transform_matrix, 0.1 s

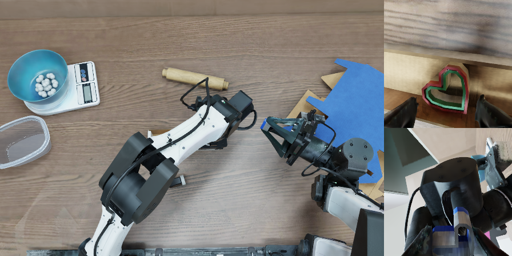R 292 -152 205, 55 83 2, -29 22 -93, 28. L 314 9 39, 15 25 -96, 9 -97 -24, 45. Camera 26 22 900, 36 0 -93, -2 -100 -1
right matrix: 0.782 -0.287 0.553 0.292 -0.509 0.218 0.833 -0.152 -0.359 -0.933 0.024 0.205; gripper: 0.028
left matrix: 0.985 0.092 0.145 0.314 0.053 -0.966 0.254 0.009 0.163 -0.243 -0.956 0.039; gripper: 0.045

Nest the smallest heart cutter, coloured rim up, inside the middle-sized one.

right gripper: 0.023
left matrix: 0.979 0.100 0.177 0.322 0.055 -0.969 0.239 0.006 0.196 -0.224 -0.955 0.065; gripper: 0.044
